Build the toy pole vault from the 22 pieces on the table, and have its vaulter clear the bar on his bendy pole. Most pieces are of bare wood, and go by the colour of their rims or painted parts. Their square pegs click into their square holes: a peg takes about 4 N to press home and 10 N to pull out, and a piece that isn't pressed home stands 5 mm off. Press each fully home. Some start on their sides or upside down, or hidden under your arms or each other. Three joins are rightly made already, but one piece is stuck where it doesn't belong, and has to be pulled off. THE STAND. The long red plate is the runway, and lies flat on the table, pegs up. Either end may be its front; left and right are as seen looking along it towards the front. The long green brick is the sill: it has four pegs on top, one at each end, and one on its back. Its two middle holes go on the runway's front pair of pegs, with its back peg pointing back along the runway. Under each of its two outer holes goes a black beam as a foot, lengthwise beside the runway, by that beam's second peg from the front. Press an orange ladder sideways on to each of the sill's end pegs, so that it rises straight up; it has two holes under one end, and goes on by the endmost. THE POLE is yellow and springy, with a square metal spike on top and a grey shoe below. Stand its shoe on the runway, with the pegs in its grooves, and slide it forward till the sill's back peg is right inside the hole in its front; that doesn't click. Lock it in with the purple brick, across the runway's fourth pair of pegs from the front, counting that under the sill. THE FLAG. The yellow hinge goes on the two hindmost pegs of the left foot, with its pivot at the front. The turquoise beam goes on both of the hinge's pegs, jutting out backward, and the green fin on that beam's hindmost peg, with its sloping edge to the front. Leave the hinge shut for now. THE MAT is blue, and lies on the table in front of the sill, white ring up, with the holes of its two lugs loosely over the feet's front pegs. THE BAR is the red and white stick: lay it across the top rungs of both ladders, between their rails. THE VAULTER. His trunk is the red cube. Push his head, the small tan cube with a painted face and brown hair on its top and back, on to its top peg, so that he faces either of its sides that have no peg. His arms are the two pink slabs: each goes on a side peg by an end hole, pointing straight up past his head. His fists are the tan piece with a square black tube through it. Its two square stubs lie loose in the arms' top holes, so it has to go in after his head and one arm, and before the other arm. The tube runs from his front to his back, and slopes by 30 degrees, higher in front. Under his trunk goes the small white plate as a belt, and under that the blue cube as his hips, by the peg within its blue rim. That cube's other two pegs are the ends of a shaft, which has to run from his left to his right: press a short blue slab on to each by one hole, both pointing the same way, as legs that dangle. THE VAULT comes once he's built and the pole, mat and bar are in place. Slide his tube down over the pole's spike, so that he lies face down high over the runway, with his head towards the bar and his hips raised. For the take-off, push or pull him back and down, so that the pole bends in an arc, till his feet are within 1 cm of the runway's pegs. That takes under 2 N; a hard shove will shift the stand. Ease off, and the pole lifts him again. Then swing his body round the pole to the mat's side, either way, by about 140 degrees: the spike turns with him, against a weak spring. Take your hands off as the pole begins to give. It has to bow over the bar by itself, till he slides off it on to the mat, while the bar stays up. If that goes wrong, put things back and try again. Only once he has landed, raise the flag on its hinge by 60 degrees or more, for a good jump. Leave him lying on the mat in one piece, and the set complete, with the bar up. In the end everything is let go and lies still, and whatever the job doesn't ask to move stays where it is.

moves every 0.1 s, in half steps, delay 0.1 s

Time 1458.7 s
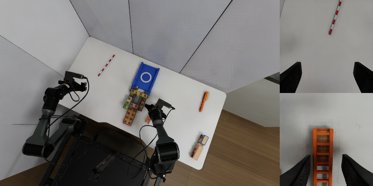C578 R528779283510597520584502446045 L407733318516585551596499472077

R627460546505496515500 L516498478499500496500
R628466548509492511500 L533496456495500491500
R632474542512490505500 L553498430491498487500
R632478537513488502500 L566500414485498486500
